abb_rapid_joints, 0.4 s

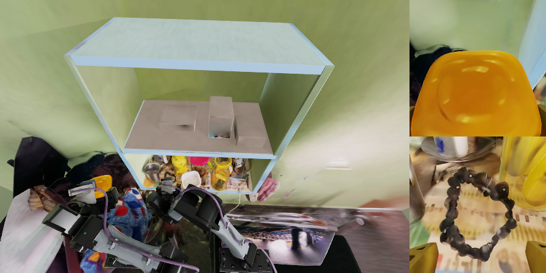R joints 64 129 60 28 52 32, 315 132 13, 91 8 -41, 11 -99 5, 69. L joints 72 30 34 -42 48 30, 172 361 227, 87 27 -42, 30 -95 1, 88. Camera -105 -44 886, 67 0 -74, 3 -100 3
T_ROB_R: MoveAbsJ [64.5,129.2,59.7,28.0,51.6,31.6], vmax, fine, tool0;
T_ROB_R: g_MoveTo 68.7;
T_ROB_L: MoveAbsJ [72.2,30.4,34.1,-42.1,48.1,30.0], vmax, fine, tool0;
T_ROB_L: g_MoveTo 88.1;

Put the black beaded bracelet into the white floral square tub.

T_ROB_R: MoveAbsJ [62.1,131.6,62.5,30.2,49.4,30.0], vmax, fine, tool0;
T_ROB_R: g_MoveTo 68.4;
T_ROB_L: g_MoveTo 66.5;
